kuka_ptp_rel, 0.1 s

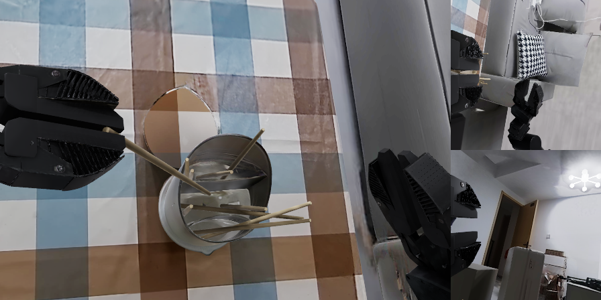R joints 12 -34 38 -99 -101 -14 41, 386 -77 340, 80 53 28, 33 0 -94, 18. L joints -29 58 -47 -81 48 -6 -70, 410 176 348, 0 -95 -30, -99 -5 15, 5. Camera 297 206 709, 25 -31 -92, -8 -95 30

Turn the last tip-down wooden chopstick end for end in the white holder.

R: GRIP(19.2)
L: PTP_REL {A1 0.95, A2 -0.67, A3 0.30, A4 0.65, A5 2.96, A6 1.17, A7 -0.05}
L: GRIP(0.0)
